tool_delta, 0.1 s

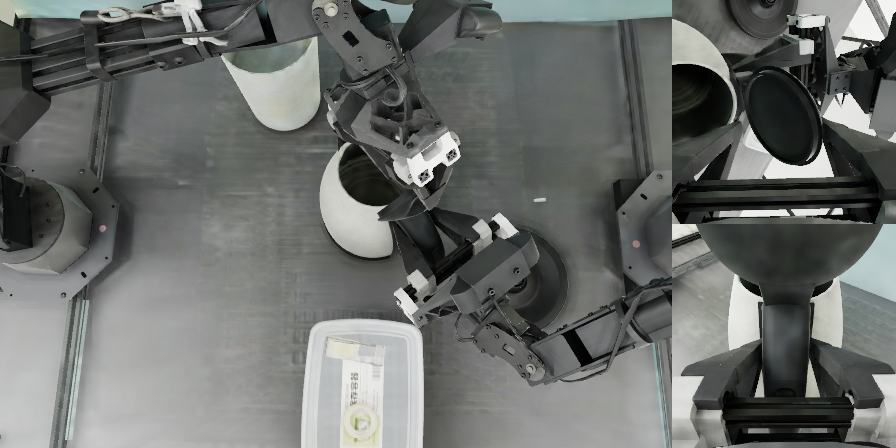R 64 626 151, -58 27 77, 80 -1 60, 30. L 50 520 169, 35 82 -45, 50 -57 -66, 64. Camera 804, -5 97 24, 100 5 0

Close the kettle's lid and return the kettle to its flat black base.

R501500503500499499470 L500468472506501499500
